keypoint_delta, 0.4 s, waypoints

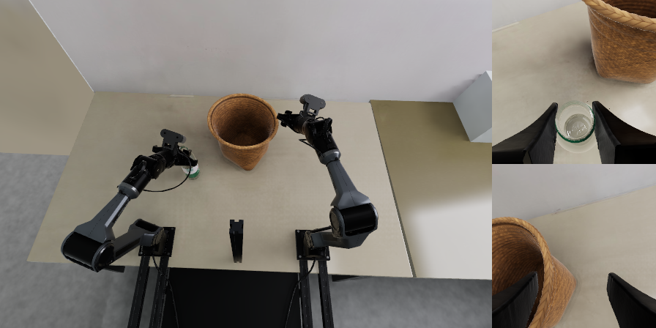R 188 756 578, -14 70 70, 94 32 -14, 66. L -210 826 486, 27 69 67, 93 -1 -36, 33. Camera 1050, 2 89 47, 100 -2 0

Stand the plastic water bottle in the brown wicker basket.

R500500500504502499496499501 L469367452501441546512442536
